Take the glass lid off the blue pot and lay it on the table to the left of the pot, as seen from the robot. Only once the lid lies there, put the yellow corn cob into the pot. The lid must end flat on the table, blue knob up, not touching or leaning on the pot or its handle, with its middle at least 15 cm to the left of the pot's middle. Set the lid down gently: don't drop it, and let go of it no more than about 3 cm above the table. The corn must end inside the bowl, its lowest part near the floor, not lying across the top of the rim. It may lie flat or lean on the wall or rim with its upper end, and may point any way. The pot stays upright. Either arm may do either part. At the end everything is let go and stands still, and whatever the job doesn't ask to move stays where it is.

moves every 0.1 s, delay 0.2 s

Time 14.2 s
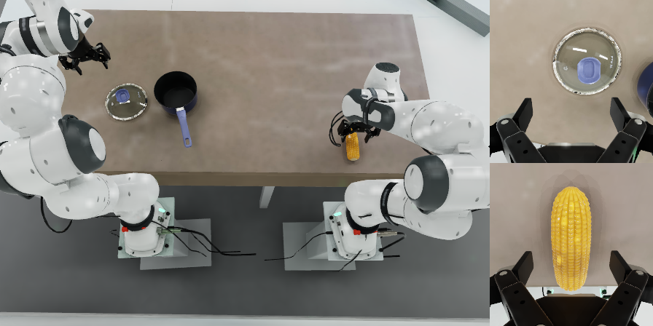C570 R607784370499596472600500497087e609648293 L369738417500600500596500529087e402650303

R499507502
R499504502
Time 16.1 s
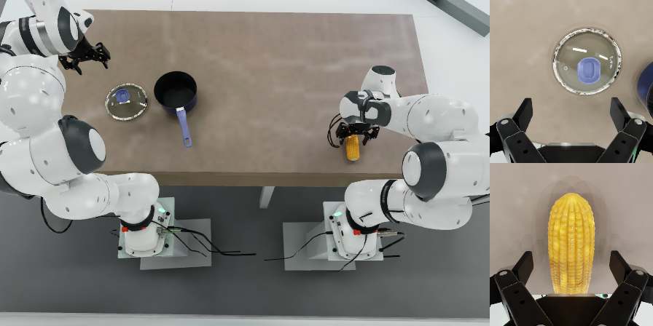C570 R607788370499595469600500497087e609648300 L369738417500600500596500529087e402650303

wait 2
R500498500500500500460
R500498500500500500460
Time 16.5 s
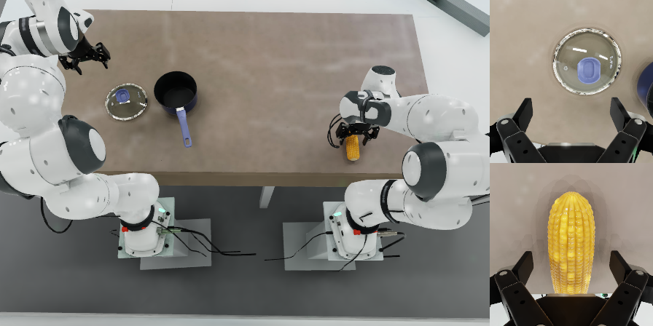C570 R607788370499595469600500497087e609648300 L369738417500600500596500529087e402650303

R500499500500500500460
R500499500501500500460
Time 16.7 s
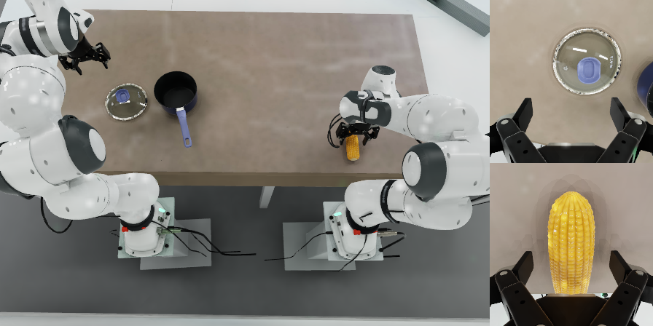C570 R607788370499595469600500497078e609648299 L369738417500600500596500529087e402650303

R500500499500500500460
R500500499500500500460
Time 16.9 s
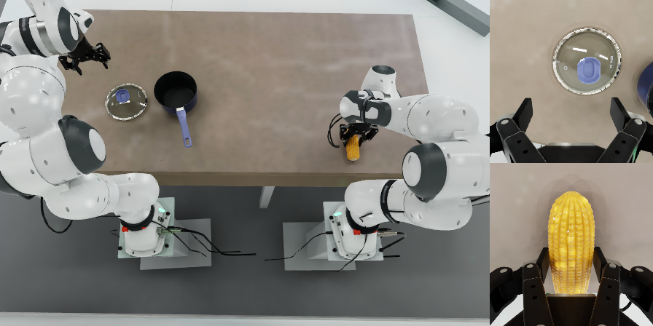C570 R607788370499595469600500497047e609648299 L369738417500600500596500529087e402650303

R500492499500500500460
R500484499500500500460
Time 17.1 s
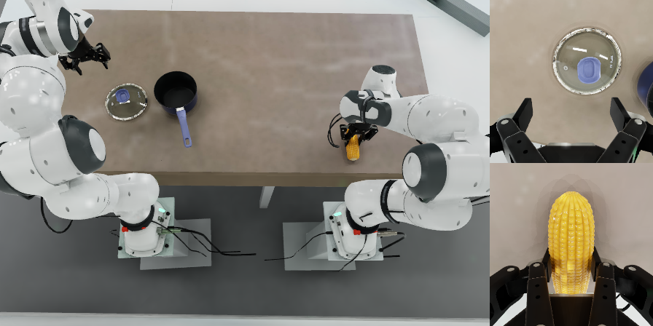C570 R607788370499595469600500497044e609648299 L369738417500600500596500529087e402650303

R493471502501500500460
R486460505
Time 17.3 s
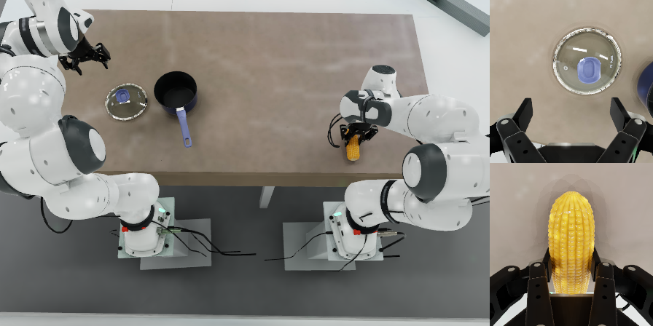C570 R607787369499595468600500497043e609648298 L369738417500600500596500529087e402650303

R465464511
R446473516
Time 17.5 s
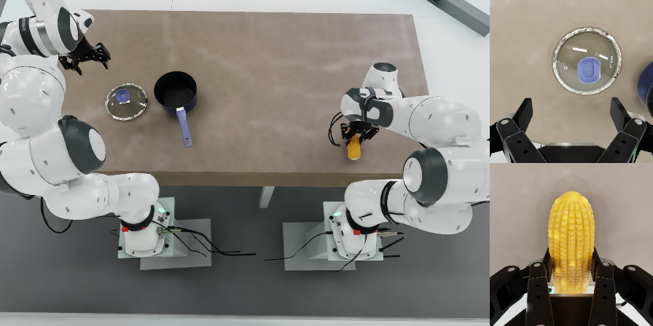C570 R606782370499595468600500497043e609648294 L369738417500600500596500529087e402650303

R429483520501503499490
R420491523500506499490
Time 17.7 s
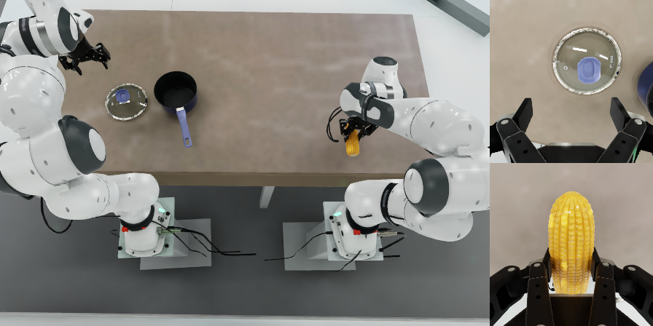C570 R601777371499595469600500497043e609649291 L369738417500600500596500529087e402650303

R417495525500511498490
R416498528500515498490
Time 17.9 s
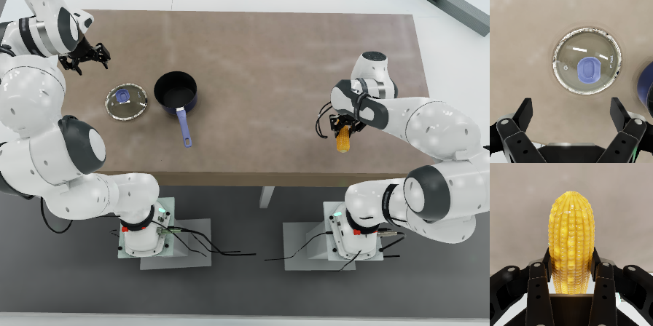C570 R587773374498596472600500494043e608649291 L369738417500600500596500529087e402650303

R415500531500519498490
R414501534501521499490
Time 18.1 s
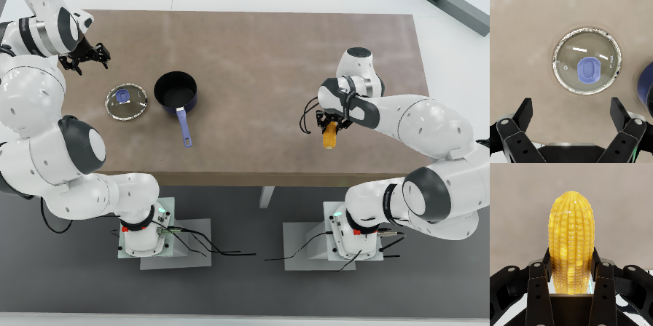C570 R575770377498596474599499487043e607648294 L369738417500600500596500529087e402650303

R413502535501523499490
R412502535501525500490
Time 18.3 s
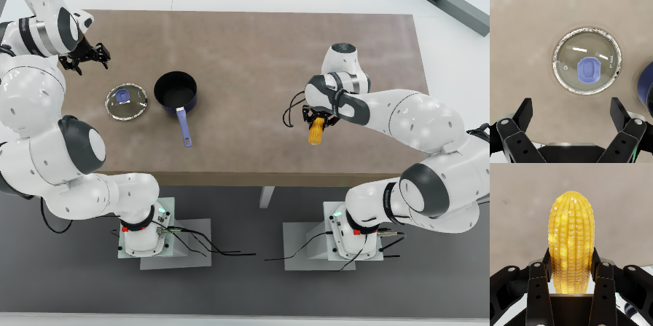C570 R562768380496597476597498476043e605648298 L369738417500600500596500529087e402650303

R410502535501527500490
R410503535501529501490
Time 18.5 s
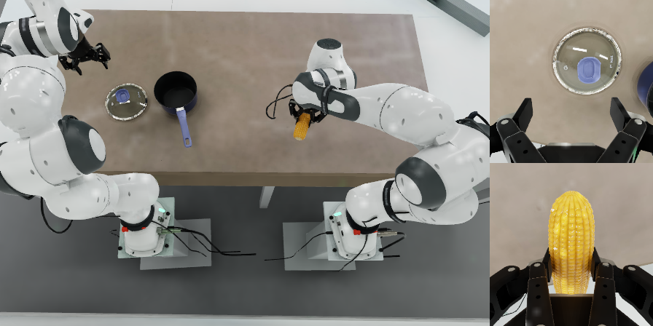C570 R553767383495597478594498467043e603648302 L369738417500600500596500529087e402650303

R409503535501530501490
R409503535500531502490
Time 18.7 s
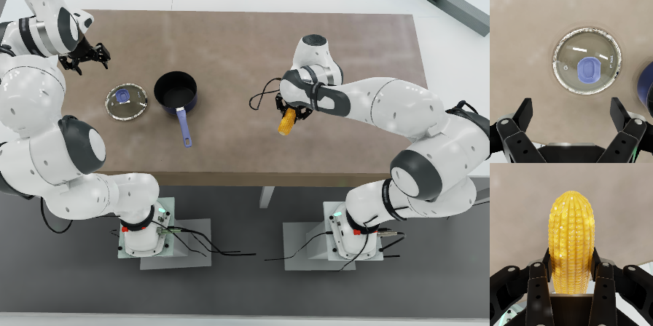C570 R540766387492598481588498453043e600648308 L369738417500600500596500529087e402650303

R409503536500531503490
R409504537500531502490
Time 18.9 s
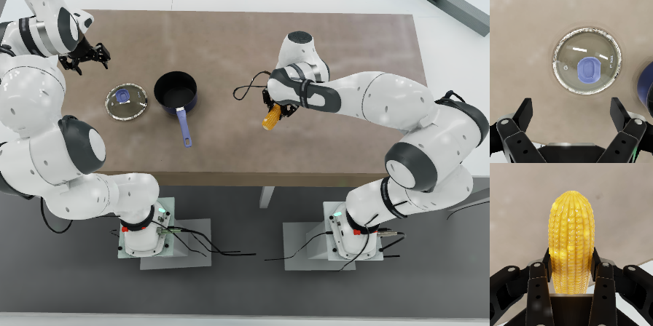C570 R527764390489598484580499440043e598649313 L369738417500600500596500529087e402650303

R411505539500531502490
R410506539500531502490
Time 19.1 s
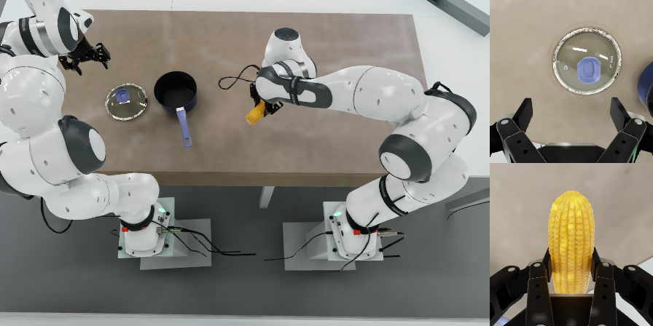C570 R513762393485598486568500427043e595650319 L369738417500600500596500529087e402650303

R409507540499530503490
R409507540499530503490
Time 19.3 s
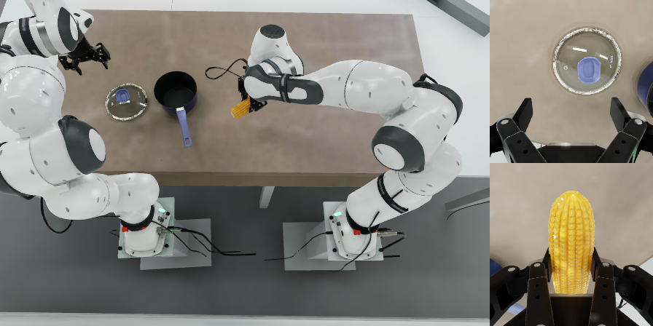C570 R500760397482598489555501416043e592653325 L369738417500600500596500529087e402650303

R409508542499528503490
R409509543499527503490
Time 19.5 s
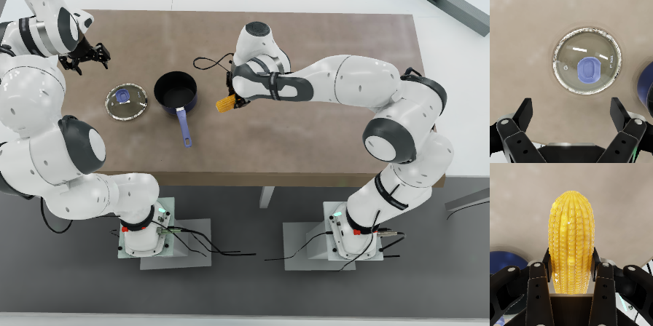C570 R487759400479597492541502409043e587656331 L369738417500600500596500529087e402650303

R408510544499526504490
R408511544499524504490
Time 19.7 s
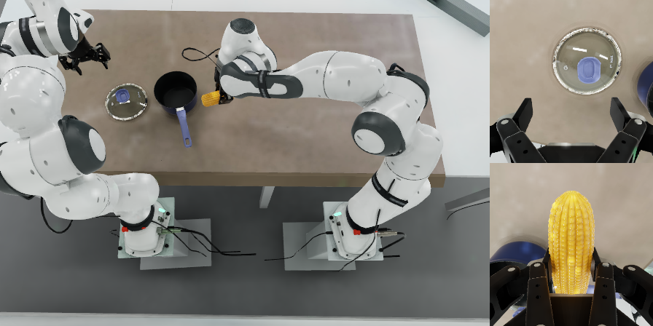C570 R474757404476597495526502404043e582660337 L369738417500600500596500529087e402650303

R413513542499521503490
R417514541499518501490
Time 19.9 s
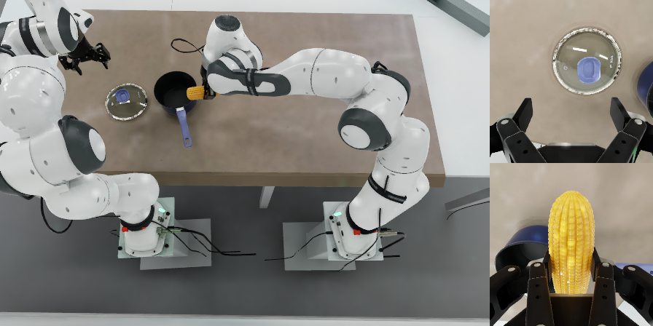C570 R461755408472596498513501401043e575666342 L369738417500600500596500529087e402650303

R431519538499514500490
R443524536500511500490
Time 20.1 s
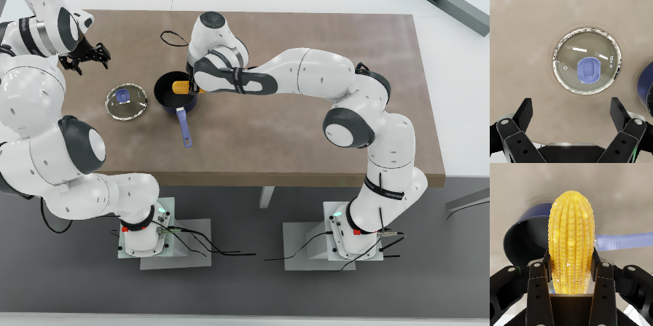C570 R449753411470595500502500400043e568673345 L369738417500600500596500529087e402650303

R463533531501508500490
R479540526502506499490
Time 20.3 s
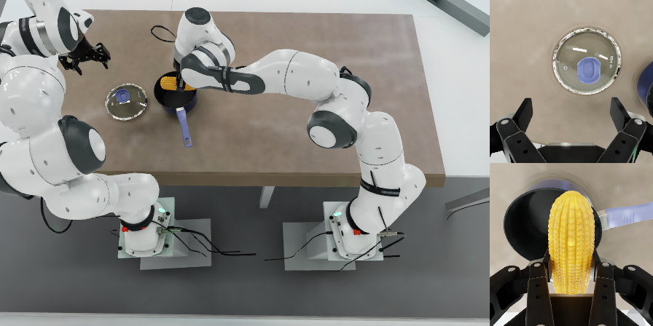C570 R439752413469595500495498400043e560681348 L369738417500600500596500529087e402650303

R491536521503504498490
R497528517503502498490
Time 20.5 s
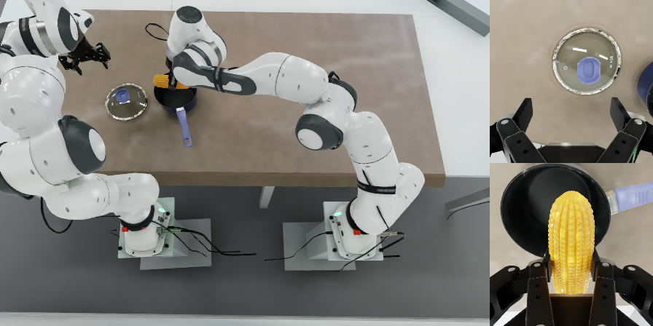C570 R432755416468595500491497401043e555690350 L369738417500600500596500529087e402650303

R499520515504501498490
R499518514504501498490
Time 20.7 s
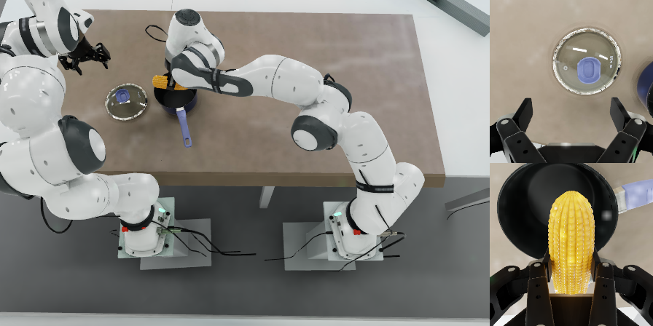C570 R431758417468595500490496401043e554692351 L369738417500600500596500529087e402650303

R500519513504501498490
R500520513504501498490
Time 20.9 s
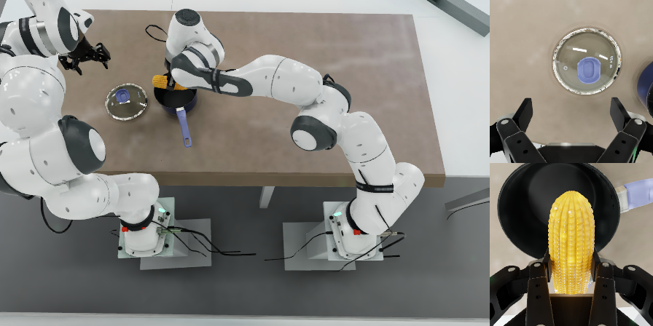C570 R431757417468595500489496401043e553692351 L369738417500600500596500529087e402650303

R499519511503501498490
R497514508
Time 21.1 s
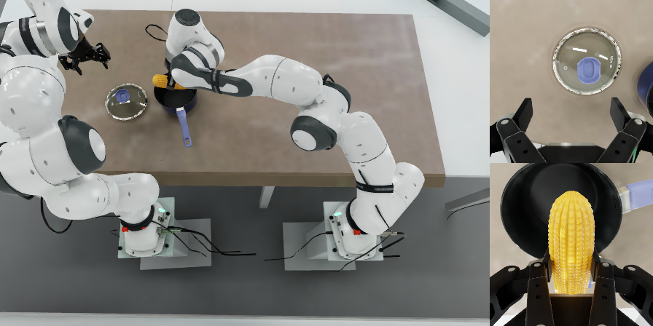C570 R432758418469595501489498401043e553693351 L369738417500600500596500529087e402650303

R496507505
R497501503
